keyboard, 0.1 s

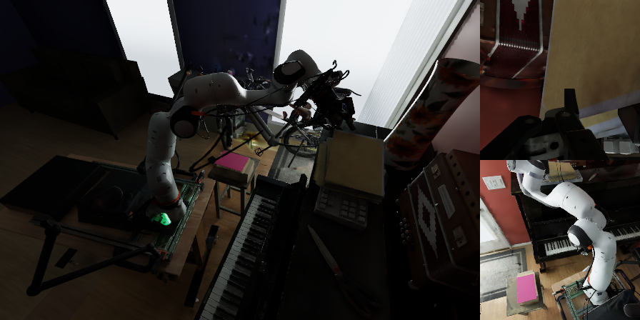R 357 424 572, 42 41 -81, -44 87 22, 36. Camera 1102, 0 70 71, 100 0 0

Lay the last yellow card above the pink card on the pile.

> a4 w5 j1 z4
